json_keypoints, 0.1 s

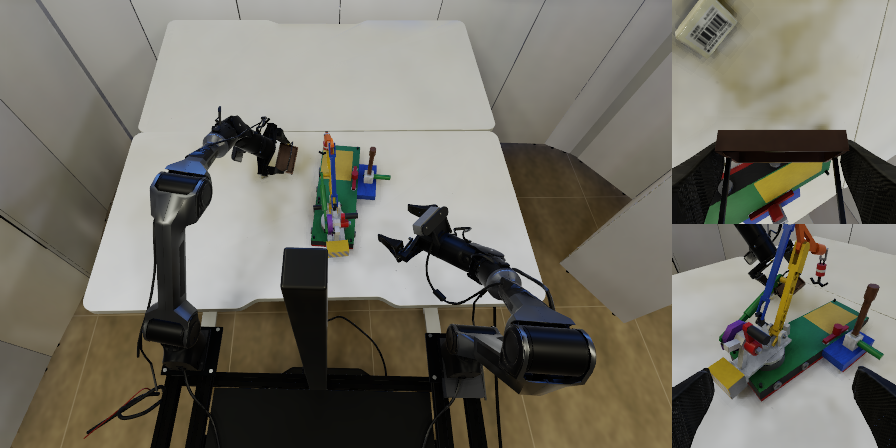R 250 -160 200, 61 70 -37, 75 -66 0, 99. L 529 146 81, 34 -46 -82, 88 -15 45, 82. Camera -198 -17 968, 50 0 -87, 3 -100 2
{"right": {"points": [176.5, -243.9, 243.8, 205.3, -120.9, 199.6, 294.6, -199.0, 199.7]}, "left": {"points": [487.6, 201.6, 179.2, 573.2, 138.7, 103.7, 483.8, 154.0, 57.9]}}

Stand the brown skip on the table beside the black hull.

{"right": {"points": [176.8, -244.1, 243.6, 205.1, -120.8, 199.3, 295.2, -199.4, 199.4]}, "left": {"points": [492.6, 202.2, 166.0, 574.8, 144.8, 86.2, 490.3, 135.5, 56.6]}}
